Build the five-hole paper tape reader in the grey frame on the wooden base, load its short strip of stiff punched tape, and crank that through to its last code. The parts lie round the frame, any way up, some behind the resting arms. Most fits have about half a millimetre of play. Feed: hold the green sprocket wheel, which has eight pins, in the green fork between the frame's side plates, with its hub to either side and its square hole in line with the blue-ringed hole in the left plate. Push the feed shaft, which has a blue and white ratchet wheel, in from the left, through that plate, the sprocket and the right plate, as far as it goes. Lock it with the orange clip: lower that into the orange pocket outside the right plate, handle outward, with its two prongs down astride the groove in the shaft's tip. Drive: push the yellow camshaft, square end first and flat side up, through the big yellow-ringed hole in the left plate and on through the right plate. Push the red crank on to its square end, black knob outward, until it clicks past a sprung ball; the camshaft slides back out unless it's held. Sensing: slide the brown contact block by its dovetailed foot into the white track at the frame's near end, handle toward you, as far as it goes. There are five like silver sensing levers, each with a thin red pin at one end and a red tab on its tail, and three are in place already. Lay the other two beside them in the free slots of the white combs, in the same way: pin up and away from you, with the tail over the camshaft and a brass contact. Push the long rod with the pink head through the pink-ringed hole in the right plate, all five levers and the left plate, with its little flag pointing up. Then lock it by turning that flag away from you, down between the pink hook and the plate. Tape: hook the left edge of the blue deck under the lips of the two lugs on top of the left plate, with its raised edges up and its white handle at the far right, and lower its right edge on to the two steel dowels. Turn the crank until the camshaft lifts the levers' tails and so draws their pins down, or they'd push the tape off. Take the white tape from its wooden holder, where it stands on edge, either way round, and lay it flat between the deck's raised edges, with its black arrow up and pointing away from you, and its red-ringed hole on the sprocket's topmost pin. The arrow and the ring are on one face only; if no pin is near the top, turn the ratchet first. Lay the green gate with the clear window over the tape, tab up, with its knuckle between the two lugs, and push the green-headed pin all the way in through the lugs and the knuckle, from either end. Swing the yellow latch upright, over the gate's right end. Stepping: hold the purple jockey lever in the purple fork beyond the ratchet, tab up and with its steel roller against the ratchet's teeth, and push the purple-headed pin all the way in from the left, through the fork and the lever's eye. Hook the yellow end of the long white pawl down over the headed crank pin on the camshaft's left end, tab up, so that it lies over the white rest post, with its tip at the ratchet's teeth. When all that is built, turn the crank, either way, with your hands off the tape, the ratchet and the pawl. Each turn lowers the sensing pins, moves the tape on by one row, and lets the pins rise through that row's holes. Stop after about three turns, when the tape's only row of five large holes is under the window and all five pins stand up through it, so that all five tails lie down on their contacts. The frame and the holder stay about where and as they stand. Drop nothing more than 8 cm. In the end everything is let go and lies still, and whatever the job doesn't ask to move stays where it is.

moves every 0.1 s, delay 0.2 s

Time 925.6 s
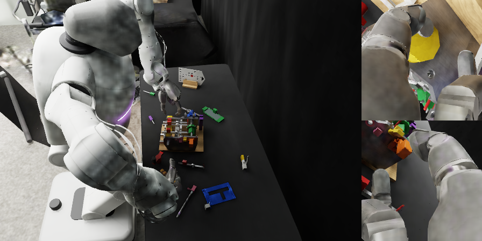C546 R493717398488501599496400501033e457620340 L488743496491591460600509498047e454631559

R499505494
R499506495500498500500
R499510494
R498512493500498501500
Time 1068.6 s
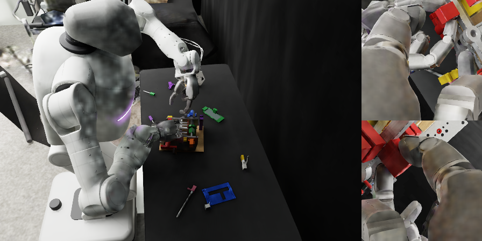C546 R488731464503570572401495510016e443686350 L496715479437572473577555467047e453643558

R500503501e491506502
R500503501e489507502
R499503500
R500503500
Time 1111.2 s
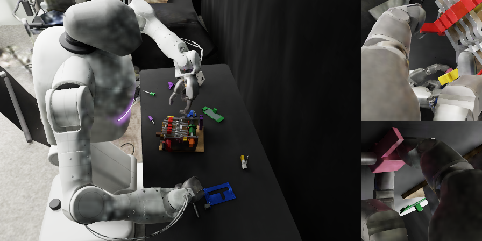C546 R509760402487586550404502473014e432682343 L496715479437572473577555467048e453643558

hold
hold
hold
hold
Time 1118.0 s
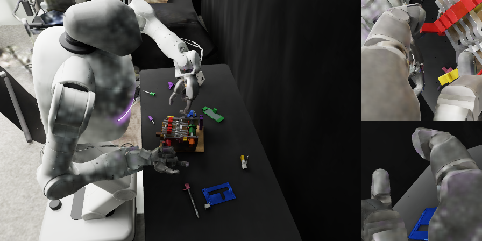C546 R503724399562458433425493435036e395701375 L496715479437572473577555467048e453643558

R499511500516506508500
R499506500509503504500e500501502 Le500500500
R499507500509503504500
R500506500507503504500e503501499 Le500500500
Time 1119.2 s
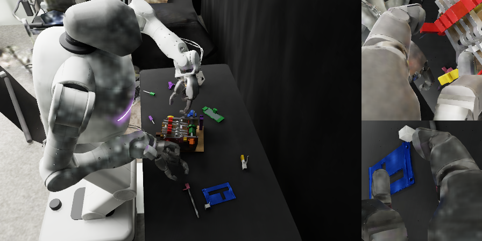C546 R502736399548518414413504452036e393703384 L496715479437572473577555467048e453643558

R500511500510504505500
R500509500508503505500
R499509501507503504500
R499509501507503504500
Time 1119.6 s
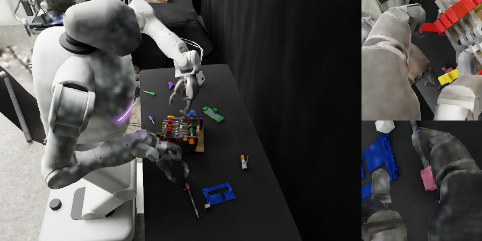C546 R501741399542533415410503457037e393703386 L496715479437572473577555467048e453643558

R500509500506502504500
R500507500505502503500
R500507501505502502500
R500506501504501502500
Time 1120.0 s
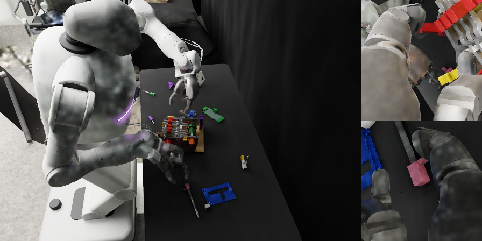C546 R501745399536544418408502461037e394704388 L496715479437572473577555467048e453643558

R500505500503501502500e503501495
R499505500e504501494
R500505500502500501500
R500505500
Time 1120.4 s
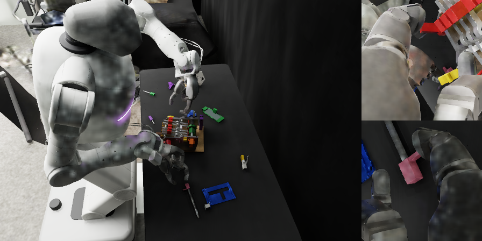C546 R501747399534549419407502462037e395704388 L496715479437572473577555467048e453643558

R500503500502501501500
R499503501
R499504501502501501500
R500504500502501502500
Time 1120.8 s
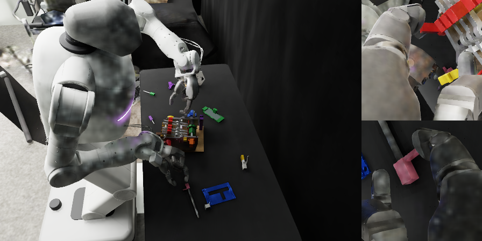C546 R501749399532551420407501463037e395704388 L496715479437572473577555467048e453643558

R500503500502500502500e504501495
R500504501502500501500e503500495
R500504500502501501500
R500504500
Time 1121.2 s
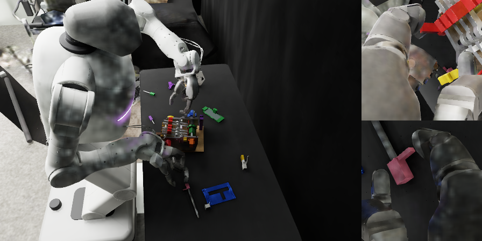C546 R501750399530554422407501464037e396705388 L496715479437572473577555467048e453643558

R500503500502501501500
R500502501
R500502501
R499501500
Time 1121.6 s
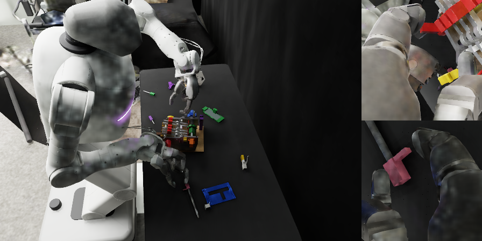C546 R501752399529556422406500466037e396705388 L496715479437572473577555467048e453643558

hold
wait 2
R504502503504501501500
R508504506506501502500
R508504506506501503500
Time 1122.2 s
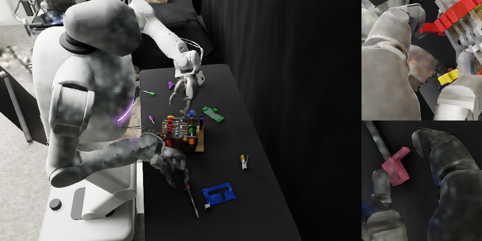C546 R501752400528559424406501466037e397705389 L496715479437572473577555467048e453643558

R507504505506502503500
R506503504505502501500
R506503504504501501500e510502494
R506503504504501502500e512502491
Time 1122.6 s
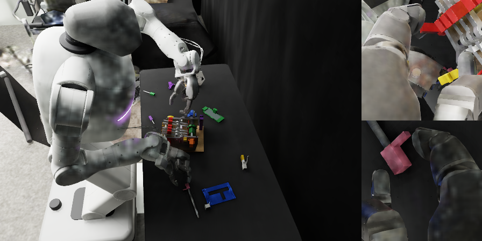C546 R504754402524566429405500468037e400706390 L496715479437572473577555467048e453643558

R506502502503501502500
R504502502503500501500
R503502502503500501500
R503502503503501501500
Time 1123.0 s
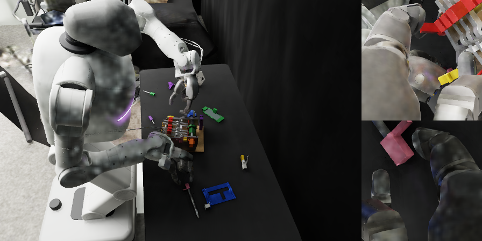C546 R507755403522570432405500469037e404707389 L496715479437572473577555467048e453643558

R504502502503501501500e508501495
R503502502e508501492
R502501499
R501502498
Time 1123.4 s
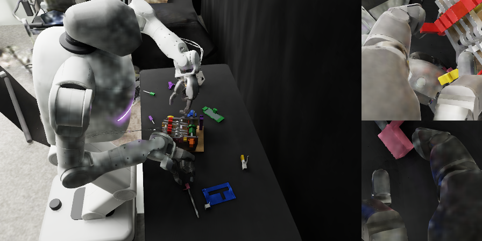C546 R508756404520573434405500470037e406707388 L496715479437572473577555467048e453643558

R501503498
R501503498
R501502498
R501502498
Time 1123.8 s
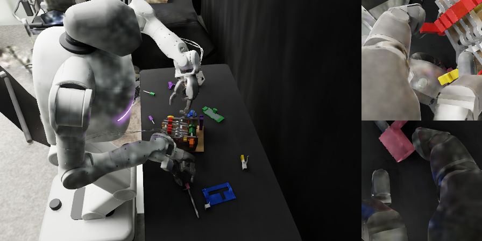C546 R508757403520573434405500470037e406707387 L496715479437572473577555467048e453643558

R501503497e504500493
R501503497e504499492
R501502497
hold
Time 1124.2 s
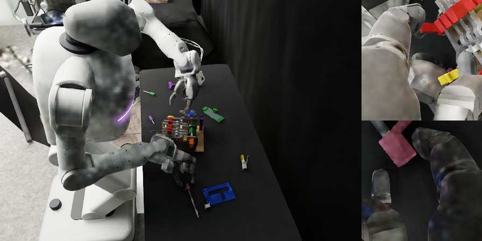C546 R509758402520573435405500470037e407707386 L496715479437572473577555467048e453643558

hold
hold
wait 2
R500500500500500501484
R500500500500500501484
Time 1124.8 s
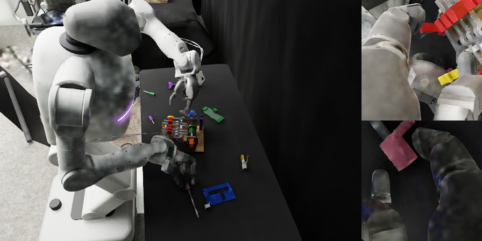C546 R509758402520573434405500470037e407707386 L496715479437572473577555467048e453643558

R500501500500500500494
hold
hold
hold
